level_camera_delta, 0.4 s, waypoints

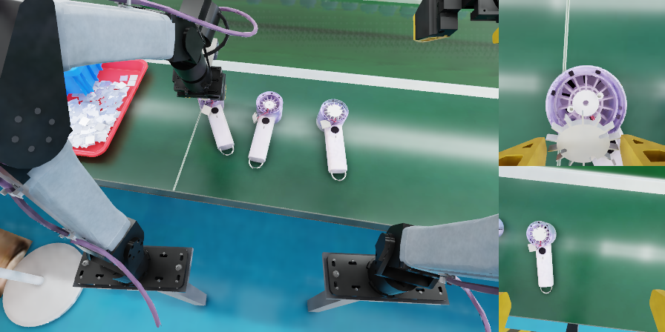R 287 240 349, 2 89 46, 100 0 -4, 93. L -113 464 472, 1 90 45, 99 4 -9, 45. Camera 549, -2 86 51, 100 2 0

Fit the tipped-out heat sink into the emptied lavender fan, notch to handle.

R500500500 L506498518509505502493
